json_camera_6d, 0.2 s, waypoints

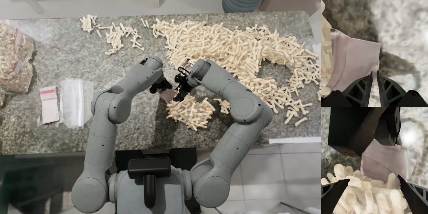R 85 -70 1062, -45 38 81, 28 -80 53, 81. L 23 -103 1107, 26 30 92, -84 -40 37, 10. Camera 1082, 0 -23 -97
{"right": {"position": [0.085, -0.070, 1.062], "rotation": [-0.845, -0.470, -0.254, 0.282, -0.797, 0.535], "gripper": 0.081}, "left": {"position": [0.023, -0.103, 1.107], "rotation": [-0.482, 0.863, -0.150, -0.838, -0.405, 0.367], "gripper": 0.010}}

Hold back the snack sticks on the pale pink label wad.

{"right": {"position": [0.088, -0.068, 1.063], "rotation": [-0.848, -0.470, -0.246, 0.286, -0.796, 0.534], "gripper": 0.082}, "left": {"position": [0.026, -0.100, 1.109], "rotation": [-0.483, 0.863, -0.149, -0.835, -0.402, 0.376], "gripper": 0.000}}
